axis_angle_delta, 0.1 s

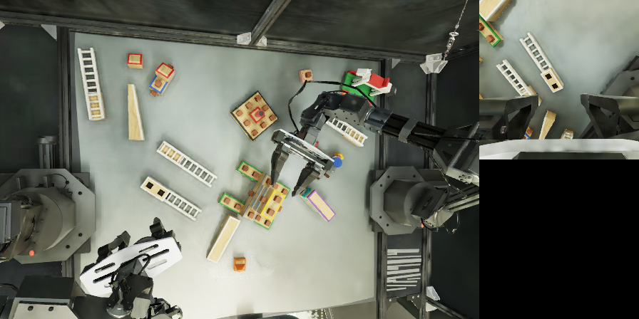R 64 -48 139, -89 46 0, 46 89 -2, 49. L -8 252 163, 18 -6 -98, -40 91 -13, 53. Camera 144 198 711, -3 -24 -97, 1 -97 24

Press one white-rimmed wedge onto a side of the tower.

right position: -1.5 -2.7 4.8; rotation: 0.17 -0.65 0.74 12.5; gripper: 5.0
left position: 7.0 -0.5 -3.2; rotation: 0.26 -0.89 -0.39 10.2; gripper: 5.4
